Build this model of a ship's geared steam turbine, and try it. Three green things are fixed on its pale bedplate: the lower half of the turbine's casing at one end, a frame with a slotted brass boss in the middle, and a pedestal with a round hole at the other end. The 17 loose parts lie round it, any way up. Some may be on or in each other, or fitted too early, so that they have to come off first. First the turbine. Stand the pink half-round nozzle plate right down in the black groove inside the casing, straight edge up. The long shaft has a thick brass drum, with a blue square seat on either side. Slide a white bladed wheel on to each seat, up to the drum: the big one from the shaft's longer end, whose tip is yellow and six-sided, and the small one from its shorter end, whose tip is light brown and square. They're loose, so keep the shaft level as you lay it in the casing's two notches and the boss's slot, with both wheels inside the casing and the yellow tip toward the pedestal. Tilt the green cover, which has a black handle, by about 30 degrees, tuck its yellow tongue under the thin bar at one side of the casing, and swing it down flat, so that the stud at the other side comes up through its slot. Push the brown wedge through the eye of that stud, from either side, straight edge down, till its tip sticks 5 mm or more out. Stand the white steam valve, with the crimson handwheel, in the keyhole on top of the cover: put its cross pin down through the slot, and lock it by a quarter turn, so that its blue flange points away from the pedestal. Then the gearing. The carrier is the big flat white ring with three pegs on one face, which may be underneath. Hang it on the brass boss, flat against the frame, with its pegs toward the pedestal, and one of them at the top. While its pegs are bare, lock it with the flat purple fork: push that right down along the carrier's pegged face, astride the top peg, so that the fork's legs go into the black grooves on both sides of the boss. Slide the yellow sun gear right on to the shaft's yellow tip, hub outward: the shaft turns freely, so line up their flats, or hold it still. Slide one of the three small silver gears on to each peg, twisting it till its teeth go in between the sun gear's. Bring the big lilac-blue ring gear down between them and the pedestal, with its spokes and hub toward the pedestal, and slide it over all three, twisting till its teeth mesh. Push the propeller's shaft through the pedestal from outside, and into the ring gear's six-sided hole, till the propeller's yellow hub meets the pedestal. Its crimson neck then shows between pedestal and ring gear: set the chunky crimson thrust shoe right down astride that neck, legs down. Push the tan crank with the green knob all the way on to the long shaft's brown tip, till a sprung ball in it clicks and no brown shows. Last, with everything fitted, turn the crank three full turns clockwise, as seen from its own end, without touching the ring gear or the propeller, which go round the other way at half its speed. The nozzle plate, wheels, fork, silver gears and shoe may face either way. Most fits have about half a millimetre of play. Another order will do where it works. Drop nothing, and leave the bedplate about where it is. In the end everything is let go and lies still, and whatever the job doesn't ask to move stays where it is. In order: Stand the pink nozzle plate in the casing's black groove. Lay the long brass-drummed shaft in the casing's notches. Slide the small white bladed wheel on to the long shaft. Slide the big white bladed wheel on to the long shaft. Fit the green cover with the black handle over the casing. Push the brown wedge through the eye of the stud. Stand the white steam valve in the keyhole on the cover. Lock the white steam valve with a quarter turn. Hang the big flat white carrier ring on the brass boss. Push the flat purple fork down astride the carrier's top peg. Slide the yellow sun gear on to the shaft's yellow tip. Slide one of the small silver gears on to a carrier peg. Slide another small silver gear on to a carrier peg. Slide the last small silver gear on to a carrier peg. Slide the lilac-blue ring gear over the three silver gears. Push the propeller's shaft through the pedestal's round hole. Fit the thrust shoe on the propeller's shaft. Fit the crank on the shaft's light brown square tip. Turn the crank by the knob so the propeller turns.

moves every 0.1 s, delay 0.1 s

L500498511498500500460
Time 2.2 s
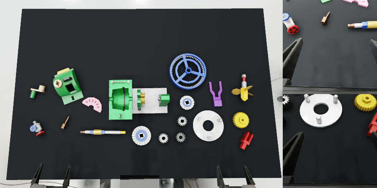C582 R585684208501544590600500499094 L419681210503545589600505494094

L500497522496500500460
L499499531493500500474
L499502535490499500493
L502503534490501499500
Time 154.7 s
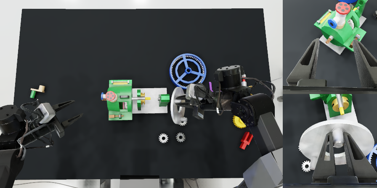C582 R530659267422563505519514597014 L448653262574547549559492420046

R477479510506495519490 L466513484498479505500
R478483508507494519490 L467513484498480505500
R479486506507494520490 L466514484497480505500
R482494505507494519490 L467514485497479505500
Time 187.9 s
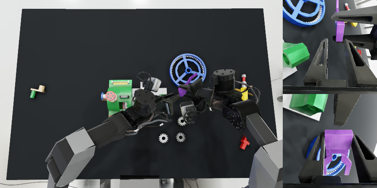C582 R536675279439573531472444578034 L531671274576548544563430468021

R494493500494500508490 L463491490503497506500
R494492500492500510490 L460493490503496507500
R498496501496500506490 L473495494502497504500
R495494500495500506490 L472495494502498504500
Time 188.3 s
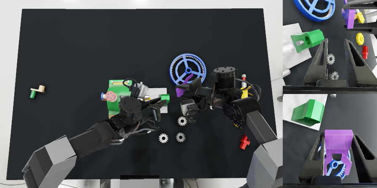C582 R533673278431568525476446581034 L520669270571552548569435468021

R489489498493500509490 L466497493502497506500
R486485498493500510490 L460499490502497507500
R486486498492499510490 L459495491503497506500
R484484498492499510490 L458496491503496506500
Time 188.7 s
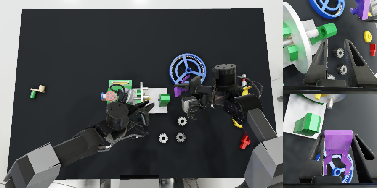C582 R530668278424562519483452586034 L507667267566555552574441468021

R484485498492499510490 L458496491503496506500
R483485497493499510490 L458497491502497506500
R483485498493499510490 L458498491502497507500
R483484497492499511490 L457499491502496507500
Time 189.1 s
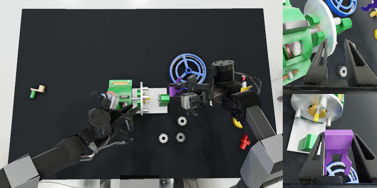C582 R524663277416553513488459590034 L494667264560557555579447469021

R490490498495499506490 L472500493501497504500
R490491499496499506490 L472500493502498505500
R486487498494500509490 L466501492502498506500
R483484498493500511490 L459502491502496507500
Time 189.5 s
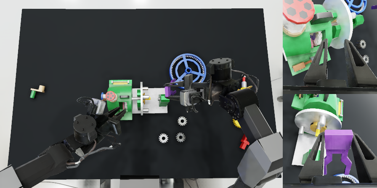C582 R519657276410543508493468594034 L481666261554560559584455470021

R483484497493499511490 L458498491503496506500
R483484496493499510490 L458499490503497506500
R484485496493499510490 L459500489502497506500
R484486495493498510490 L460500489502497506500
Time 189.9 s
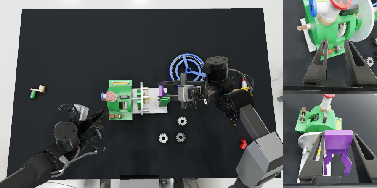C582 R512650275405530504497477597034 L466666258546562564589463472021

R485488496493499510490 L460500490502497506500
R484488496493499511490 L459501490502496506500
R486490496493499511490 L459501490502496507500
R487490496494499511490 L459501489502496507500
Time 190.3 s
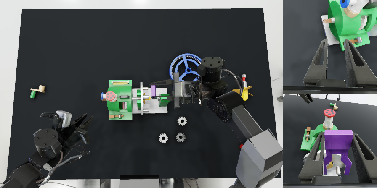C582 R506646275401516500499489599034 L452666255539563567592471474021

R488492496494499510490 L459501490503496507500
R491500496494499508490 L458502490503495507500
R493508497495499507490 L457502490502495507500
R495512497496499506490 L459502490502495508500
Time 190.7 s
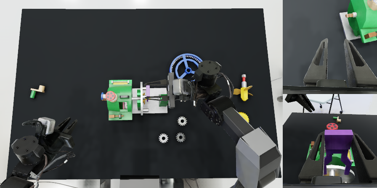C582 R502644274400503499499498600034 L437666252532563571595480475021

R497516498498499503490 L461502492503493508500
R499518500 L467503493502494507500
R500518501 L473502494502495506500
R500514501 L480501496501496504500
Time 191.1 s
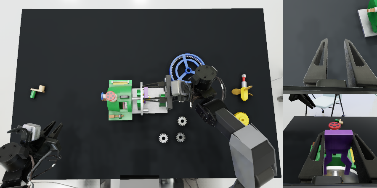C582 R501649273400499498498500600034 L425666249522563575597490479021

R500510500 L484502496501497504500
R501508501 L487503496501497504500
R502507501 L489503496501497504500
R502507501 L491502496501499503500
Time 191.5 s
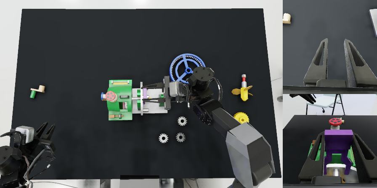C582 R500652273400499497497500600034 L419667248516562577599496483021

R501507501 L492501497501499503500
R501505501 L494502497
R501506500 L498502498
R501508500 L499502498
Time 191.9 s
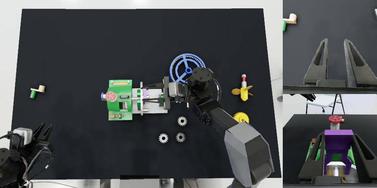C582 R500654273400499497497500600034 L416666248513561578599499484021

R502507501 L499502498
R502505501 L500502498
R502502501 L501502498
hold
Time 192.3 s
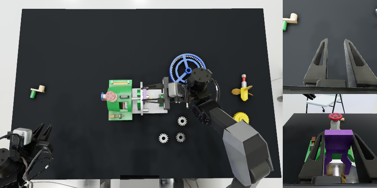C582 R500656273400499497497500600034 L416667248512561578599500485021

hold
hold
hold
hold
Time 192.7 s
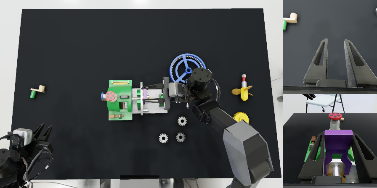C582 R500656273400499497497500600034 L416667247512561578599500485021

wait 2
R500500500500502499490
R501500501
R500502500
R499502501
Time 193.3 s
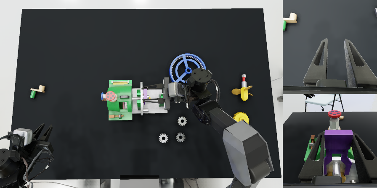C582 R500657273400500499499501600034 L416667247513561578599500484021

R499504501
R499505501
R499505500
R498505500
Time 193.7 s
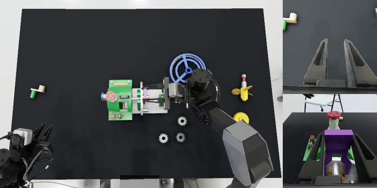C582 R500657273400499499499500600034 L416667247513561578599500484021

R498505500
R498505500
R499504500
R499503500
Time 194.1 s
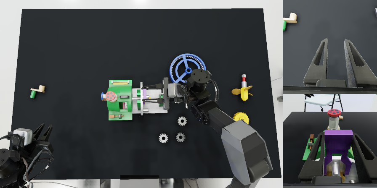C582 R500658273400500499499500600034 L416667247513561578599500484021

R499504500
R499507499
R499510499
R499511500
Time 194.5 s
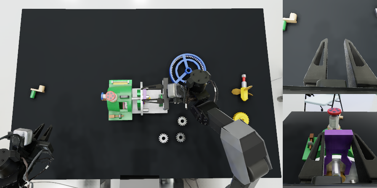C582 R500659273400499499499500600034 L416667247513561578599500484021

R500507501
R500507501
R500508500
R500507500
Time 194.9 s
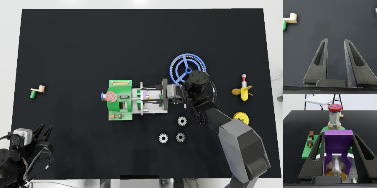C582 R500662273400499499499500600034 L416667247513561578599500484021

R500508500
R500509500
R500508501
R500508501
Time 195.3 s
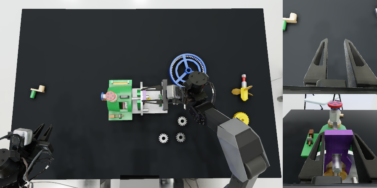C582 R500664273400499499499500600034 L416667247513561578599500484021

R500506501
R500505500
R500506500
R500507500
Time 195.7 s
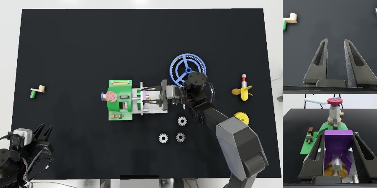C582 R500665273400499499499500600034 L416667247513561578599500484021

R500507501
R500506501
R500508501
R500508500
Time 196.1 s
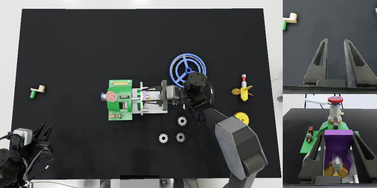C582 R500666273400499498498499600034 L416667247513561578599500484021

R500507500
R499507500
R499507500
R499507501
R499507501
R499506501
R500506500
R499498499500500500540
R498491499501499502540
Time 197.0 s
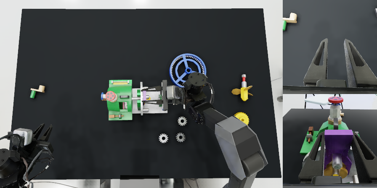C582 R500666273400499499499499600036 L416667247513561578599500484021

R498491498501499502540
R500491499501499501532
R513494500501500501517
R526496500501500500508
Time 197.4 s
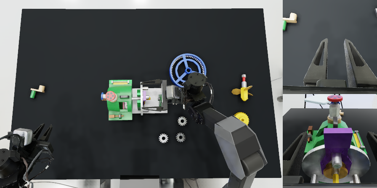C582 R500667273400498498498500600086 L416667247513561578599500484021

R534498501499507498500
R535497502496513496500
R534497495494515496500
R535499492494517495500
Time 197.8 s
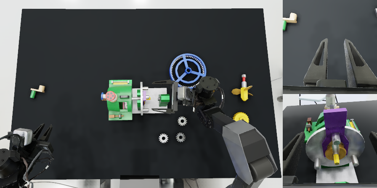C582 R511669273400503508509505599090 L416667247513561578599500484021

R536501489494517495500
R537501488494516495500
R525497492497510497500
R525498492497511497500
